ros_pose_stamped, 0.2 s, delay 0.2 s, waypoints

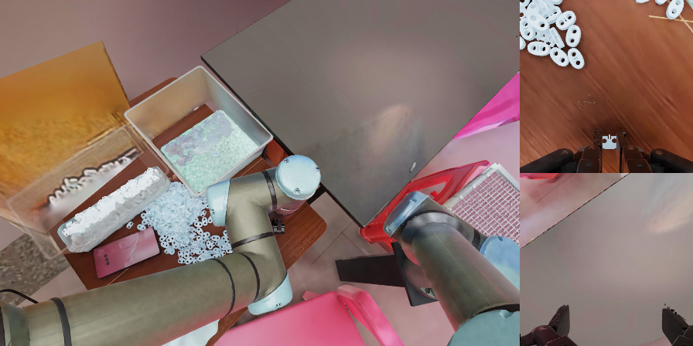R 375 -570 468, 47 -1 -88, 3 100 0, 88. L 210 -119 42, 0 1 -100, 99 -15 0, 15. Camera 81 3 793, 31 -13 -94, -17 -98 8
right_pose: {position: {x: 0.3745, y: -0.5705, z: 0.4680}, orientation: {x: 0.016, y: 0.970, z: -0.003, w: 0.244}}
right_gripper: {position: 0.0876}
left_pose: {position: {x: 0.2101, y: -0.1195, z: 0.0422}, orientation: {x: -0.757, y: -0.654, z: -0.002, w: 0.004}}
left_gripper: {position: 0.0152}

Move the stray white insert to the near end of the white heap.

left_pose: {position: {x: 0.1817, y: -0.0979, z: 0.0754}, orientation: {x: -0.687, y: -0.727, z: -0.002, w: 0.004}}
left_gripper: {position: 0.0000}
